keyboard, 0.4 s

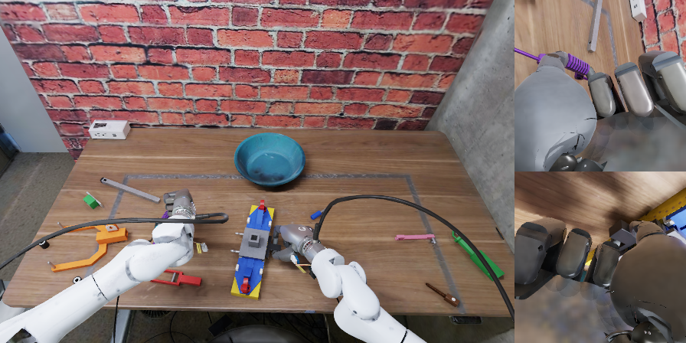R 53 858 448, -46 88 11, -18 2 -98, 19, tips -18 -142 245, -16 -170 246, -3 -137 150, 18 -140 143, 34 -151 127. L -274 803 524, -79 54 29, 35 2 94, 29, tips -45 147 237, -45 185 237, -19 146 142, 0 150 131, 19 159 122. Camera 890, 0 75 66, 100 0 0

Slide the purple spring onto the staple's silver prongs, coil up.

R> x19 L> d11 f15 w4 i2 e1 j2 x29
